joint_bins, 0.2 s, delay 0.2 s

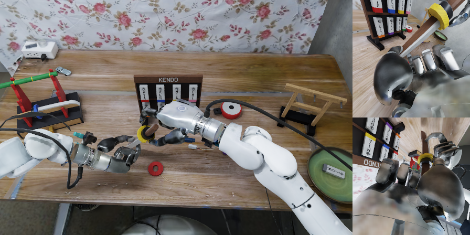R joints -55 -42 -20 -125 -34 15 22, 435 45 232, -5 77 -63, -80 -41 -44, 52, tips 26 -128 249, 26 -193 248, 29 -143 144, 51 -138 138, 63 -148 117. L joints 31 73 53 -111 167 15 46, 469 101 117, 77 -62 -13, -60 -65 -47, 11, tips -39 158 226, -39 180 226, -14 157 133, 6 160 130, 24 168 117. Camera 32 -28 877, 57 0 -82, -1 -100 0

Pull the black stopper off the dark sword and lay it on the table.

128 128 128 128 128 128 128 42 128 128 128 128 128 128 128 128 128 128 128 128 128 128 128 128 128 128 128 128 128 128 0 128 128 128 128 128 128 128 128 128 128 128 128 128 128 128
